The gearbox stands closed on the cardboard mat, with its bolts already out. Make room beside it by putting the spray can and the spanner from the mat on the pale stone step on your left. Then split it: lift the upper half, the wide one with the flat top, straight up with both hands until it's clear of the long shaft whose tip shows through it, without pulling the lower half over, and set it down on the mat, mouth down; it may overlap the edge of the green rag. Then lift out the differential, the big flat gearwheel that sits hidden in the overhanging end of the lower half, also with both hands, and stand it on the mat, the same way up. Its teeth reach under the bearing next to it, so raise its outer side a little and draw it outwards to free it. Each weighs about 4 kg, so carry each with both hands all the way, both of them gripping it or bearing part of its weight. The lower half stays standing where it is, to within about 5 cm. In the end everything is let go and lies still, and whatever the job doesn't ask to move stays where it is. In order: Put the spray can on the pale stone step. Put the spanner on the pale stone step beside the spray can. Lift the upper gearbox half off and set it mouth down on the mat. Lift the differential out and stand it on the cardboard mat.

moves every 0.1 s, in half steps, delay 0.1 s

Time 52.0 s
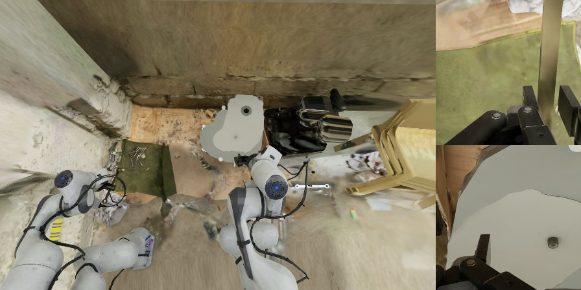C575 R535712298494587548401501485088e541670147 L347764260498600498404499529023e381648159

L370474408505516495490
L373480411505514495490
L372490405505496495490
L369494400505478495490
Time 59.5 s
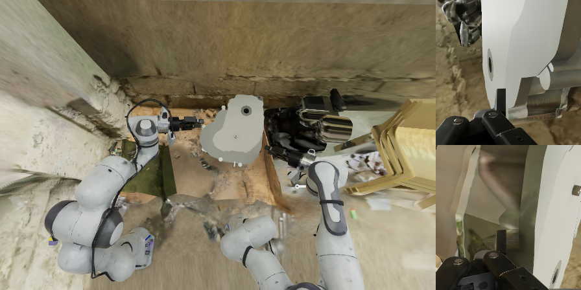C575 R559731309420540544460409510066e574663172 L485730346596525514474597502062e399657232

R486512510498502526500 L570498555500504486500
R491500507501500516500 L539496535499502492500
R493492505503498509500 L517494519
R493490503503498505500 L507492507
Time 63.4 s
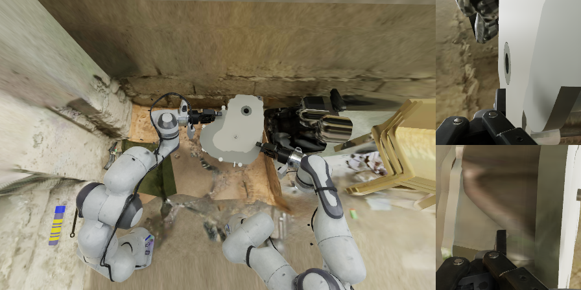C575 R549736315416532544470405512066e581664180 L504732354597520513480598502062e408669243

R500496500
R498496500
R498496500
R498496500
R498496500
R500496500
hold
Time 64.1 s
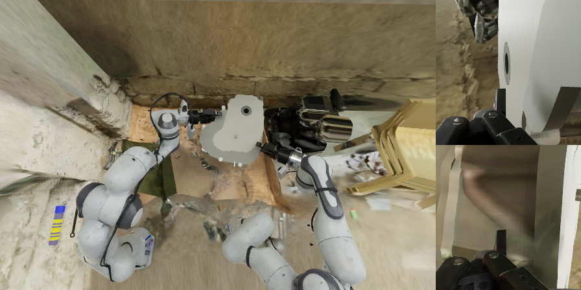C575 R549736314416531544471405511066e581664179 L504732354597520513480598502062e408669243

hold
hold
hold
R500502500500500500460 L498500498500502500460
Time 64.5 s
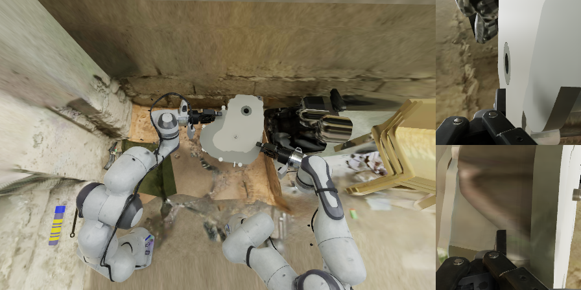C575 R549735314416531544471405511066e581665179 L504732354597520513480598502062e408669243

R500502500500500500460 L498500498500502500460
R500502500500500500460 L498500500500500500460
R500502500500500500460 L500502500500500500460
R500502500500500500466 L502498498500500500470
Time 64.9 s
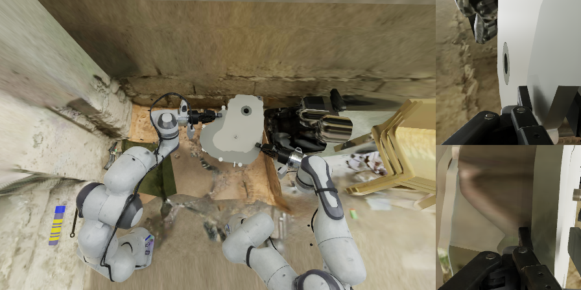C575 R549736314416531545471405511031e581665179 L504733354597519513480598501027e408669243

R500500500500500500469 L502496498502500500474
R500500500500500500469 L502496498502500500474
R500500500500500500469 L502496498502500500474
L502496498
L502496498
L502496498
L502496498
L502496498
L502496498
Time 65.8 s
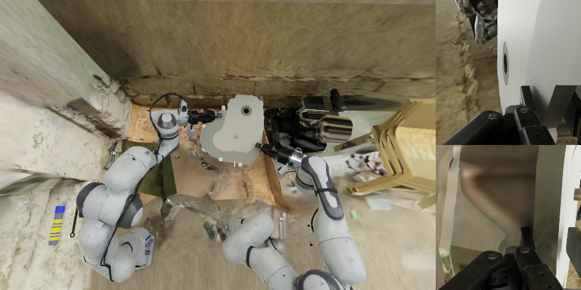C575 R549736314416531545471405511031e581665179 L504733354597519513480598502027e408669243

L502496498
L502496498
L502496498
L502496498
L502496498
L502496498
R501482506501500504490 L500480500500500498490
R502464513505500507490 L497464504501500496490
R502464513505500507490 L497464504
R502464513505500507490 L497464504
R502464513505500507490 L497464504
R502464513505500507490 L497464504
R502464513505500507490 L497464504
R502464513505500507490 L497464504
R502464513505500507490 L497464504
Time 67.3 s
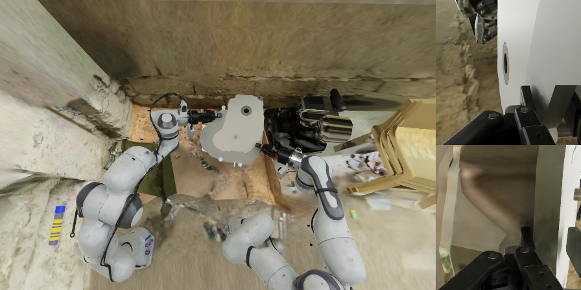C575 R549736314416531545471405511031e581665179 L504733354597519513480598502026e408669243

R502464511505500507490 L497466504
R502466511505500507490 L498468502
R501472506503500505490 L498474500
R497478506 L496480499
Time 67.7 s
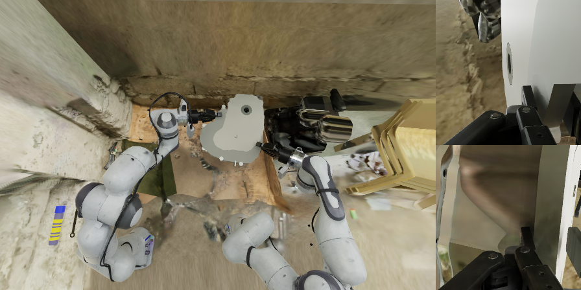C575 R550733315416529546473404510031e582665178 L504730354597519513481598503024e407669243

R495482503 L496486499
R495486503 L496488499
R493488503 L496488499
R493488503 L496488499
R493488503 L496488499
R493480503502496500490 L501482496
R492474501 L505476493
R492462501500496498490 L510464490
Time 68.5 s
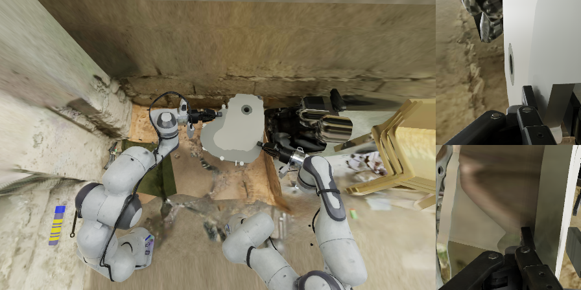C575 R550732316416528546474404510031e582666178 L504729354597518513481598502023e407668242

R490452498501494496490 L515454486498502500490
R489436496499494496490 L521440481
R487428492497494493490 L526428476
R486418489497494493490 L533416473
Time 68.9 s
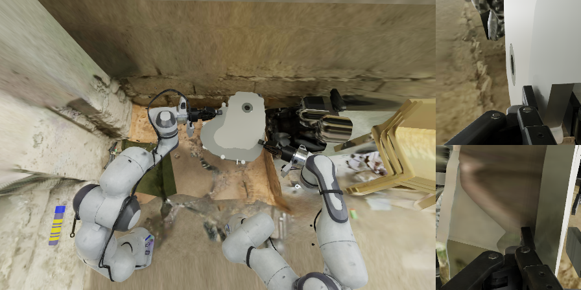C575 R551724317415528545473404510031e580665177 L504721355597518514482598501023e406666240

R486416487497496491490 L540414468498506502490
R488418488495496491490 L544414469498506502490
R490420488495498493490 L546416471498508502490
R489424492495498493490 L545420475498506502490
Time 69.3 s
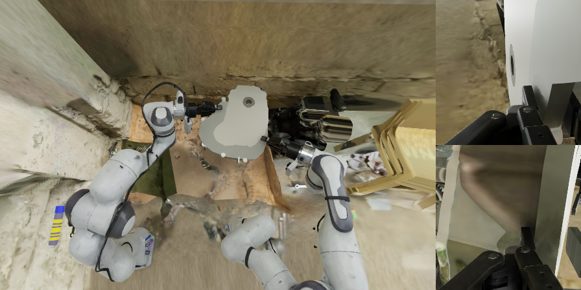C575 R551708316415528545473404509031e577665172 L504705353598518514482598501023e404662236

R489426496493500493490 L545420477500506502490
R486430500493500491490 L540424481
R481432503493500491490 L538428482
R469444503491500492490 L523438482
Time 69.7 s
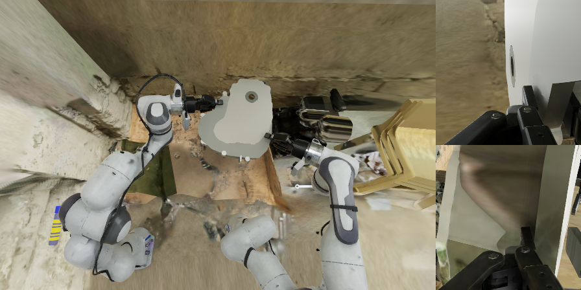C575 R551693314415528545473404509031e574665169 L505690352598517513482598501023e402659233

R457456503491502492490 L510448479
R434476505492498490490 L484468477498502502490
R418492506492496490490 L460484473498498502490
R419508510492494490490 L462500475
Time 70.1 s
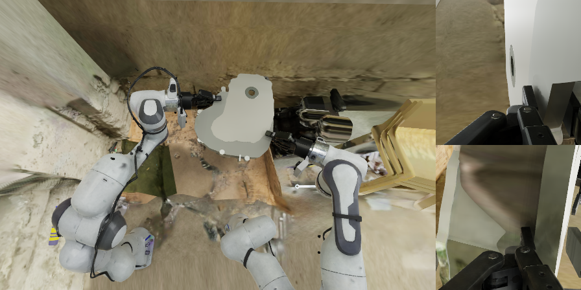C575 R547682312416529545472404509031e572666166 L501679350598517513483599501023e400655229

R409524511491494492490 L448514475498496502490
R403532512491494492490 L440522473498496502490
R399538511493494493490 L434524472498496502490
R393538508493494493490 L428524471500496500490
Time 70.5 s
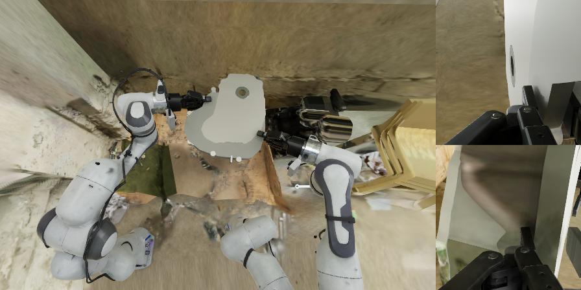C575 R537680310414531541470405509031e571666165 L489679347597517516483599498023e395651223

R393538508493494493490 L426522469502494500490
R393538506493494493490 L426520469502494498490
R419536510495496493490 L453516476
R419536512495498493490 L453516476
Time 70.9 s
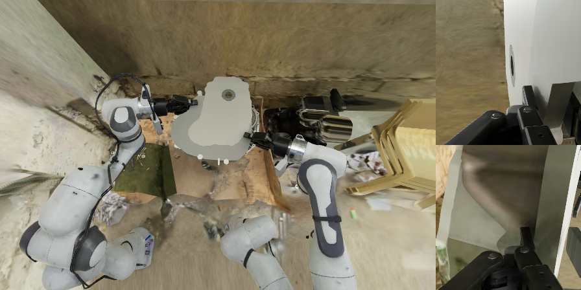C575 R524680308413532537469405509031e570666164 L475680344597517519483598497023e390647216

R416536514495498495490 L451514477502496498490
R408536514495496495490 L439514477
R422536517495498495490 L456512482
R418534516495498495490 L450512481502496498490
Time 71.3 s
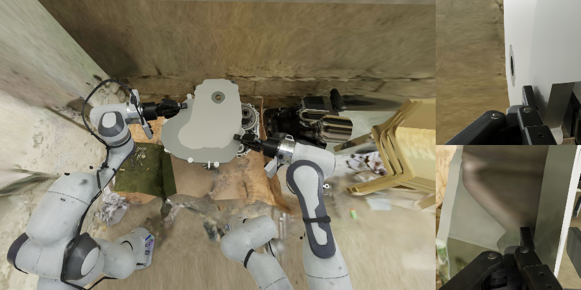C575 R514681307412533535468406508031e569666164 L464681341596517522484599496023e386645210

R416534516495498495490 L447510479
R408536514495496495490 L437510477502496498490
R426534518495498495490 L456510482
R422538517495498495490 L452512482502496498490
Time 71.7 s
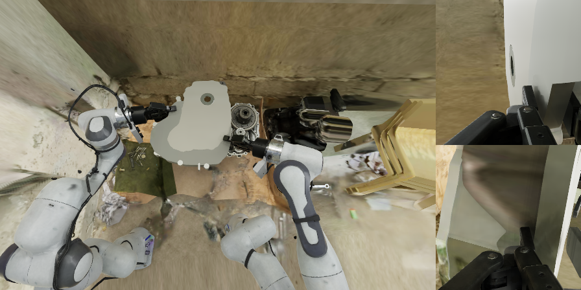C575 R503681306412534532467406508031e570665165 L453682338596516524485599495023e383644206

R420540517495498495490 L449514481
R418542516495498495490 L447516481502496498490
R412548517493496495490 L439522479500496498490
R410554517493494493490 L435528477500494498490
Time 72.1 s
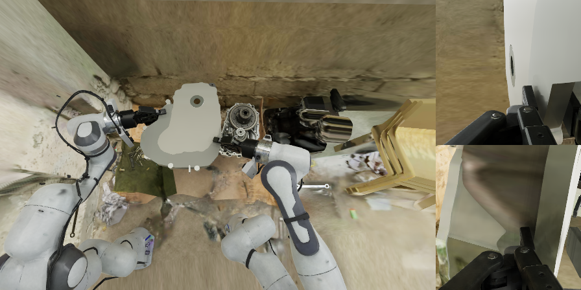C575 R494683304411534530466406507031e571665167 L442683335595516527485599494023e380643201

R422554519493496493490 L447528481
R425566522495496493490 L450540483502496498490
R427578524495496493490 L452550486502496498490
R441574526495496493490 L467544492
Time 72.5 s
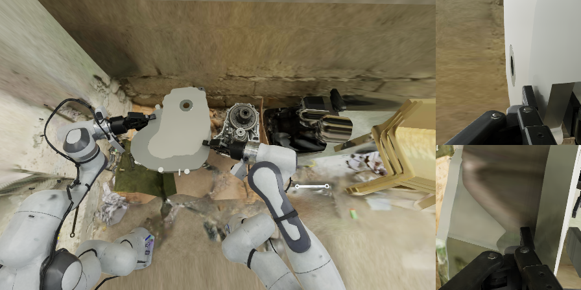C575 R483687302410535527466406507031e573664169 L431688331594515530486599493023e378643197

R447590527497498493490 L473558493
R453602526499498492490 L479566494
R461596526499500492490 L490560496
R469606525499500492490 L498572498
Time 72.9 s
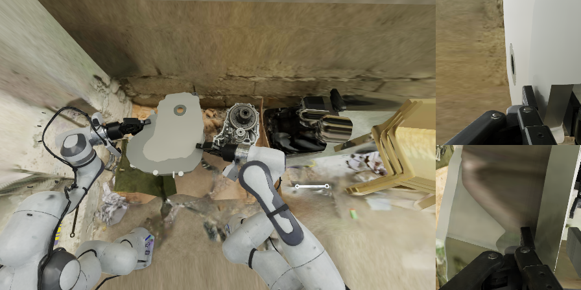C575 R477695300409535524466406507031e574663173 L424697329593515532486599493023e377643197

R477616526499500492490 L508582501502506498490
R483616528499500492490 L513582504503506496490
R487622528501500492490 L519592505503506496490
R491626527502500490490 L524596504503506494490
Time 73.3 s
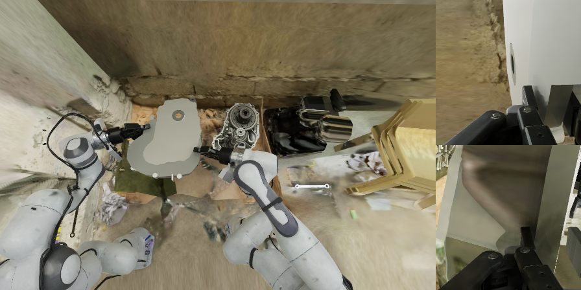C575 R474706300409534524467406507031e576662177 L421708328593517532485599492023e377643201

R494624525502498490490 L526596502503506494490
R494626521502498490490 L528598501503508494490
R497626520504498490490 L529598499505508495490
R495624517504498490490e471454584 L531598497505508493490
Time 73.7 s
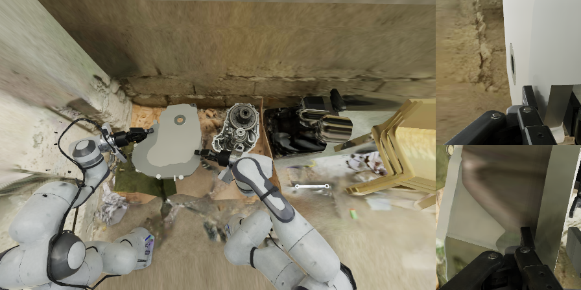C575 R474721300409533524467406508031e577659184 L420723328593517532485598491023e378645209

R496622511504502490490e470458582 L533600498503512492490
R497622508504504490490 L537600496503514492490
R497620504504506490490 L541598497503518492490
R500622502502506490490 L545598498503520492490
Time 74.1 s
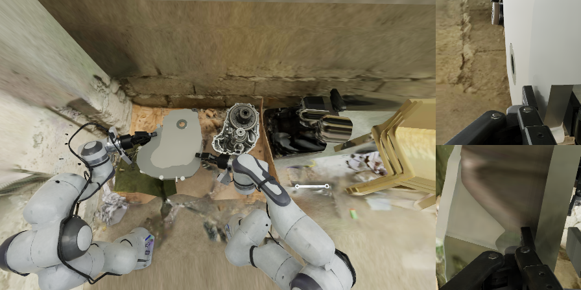C575 R473735300409532527468405508031e576656193 L420738329594517531485598491023e379649219

R500622500502508490490 L547598498503522492490
R502616500504506489490 L549592496504522490490
R504616499504506489490 L550594494504522490490
R507618497504506489490 L550594490504522490490
